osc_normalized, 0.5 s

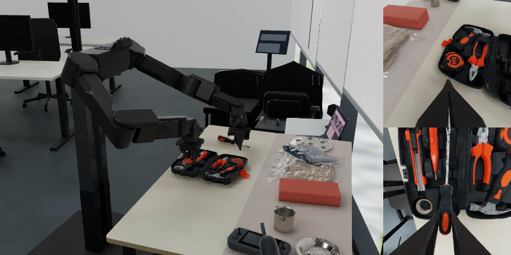R 434 -67 79, 3 25 -97, 99 -14 -1, 23. L 587 150 63, 28 -73 -62, -93 -36 1, 0. Camera 998 -1598 813, -33 88 -34, 94 35 0

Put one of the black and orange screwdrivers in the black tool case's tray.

[-0.001, 0.013, -0.076, 0.001, -0.013, 0.024, 0.81, 0.003, 0.004, -0.010, -0.003, 0.000, 0.003, 1.00]
